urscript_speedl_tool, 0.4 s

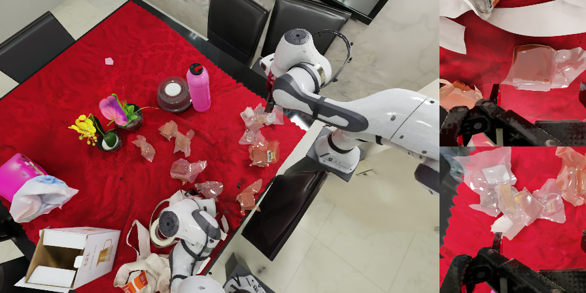R 209 767 458, 0 100 -1, -27 -1 -96, 87. L -54 910 71, 24 93 27, -76 1 65, 87. Camera 1022, 0 95 32, 100 0 0

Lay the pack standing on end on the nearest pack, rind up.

speedl(in_tool([0.000, 0.000, 0.000, 0.00, 0.00, 0.00]), a=5) # right
rq_move(0) # right
speedl(in_tool([0.004, -0.001, 0.094, -0.01, 0.00, 0.00]), a=5) # left
rq_move(23) # left
